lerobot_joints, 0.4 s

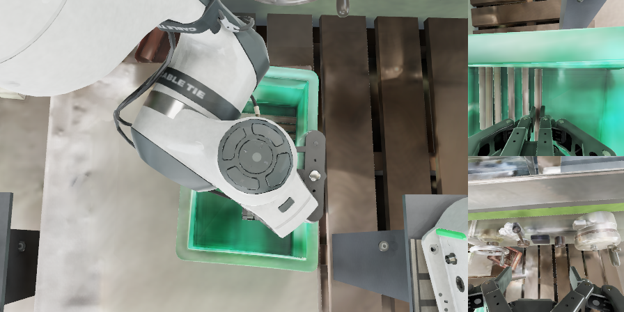R joints -2 -65 -10 -162 -5 126 -5, 346 -493 467, 49 2 -87, -4 -100 -4, 89. L joints -50 32 -24 -132 52 161 -26, 102 -77 48, 7 -9 -99, -100 5 -7, 11. Camera 1 -7 809, 18 -5 -98, 0 -100 5
{"right_j1.pos": -2.4, "right_j2.pos": -65.1, "right_j3.pos": -10.2, "right_j4.pos": -162.0, "right_j5.pos": -4.8, "right_j6.pos": 126.2, "right_j7.pos": -5.1, "right_grip.pos": 100, "left_j1.pos": -49.7, "left_j2.pos": 32.4, "left_j3.pos": -23.7, "left_j4.pos": -132.1, "left_j5.pos": 52.1, "left_j6.pos": 161.4, "left_j7.pos": -26.3, "left_grip.pos": 13}

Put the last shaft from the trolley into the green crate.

{"right_j1.pos": -2.4, "right_j2.pos": -65.1, "right_j3.pos": -10.2, "right_j4.pos": -162.0, "right_j5.pos": -4.8, "right_j6.pos": 126.2, "right_j7.pos": -5.1, "right_grip.pos": 100, "left_j1.pos": -51.5, "left_j2.pos": 36.1, "left_j3.pos": -22.1, "left_j4.pos": -128.9, "left_j5.pos": 53.1, "left_j6.pos": 161.6, "left_j7.pos": -27.3, "left_grip.pos": 0}
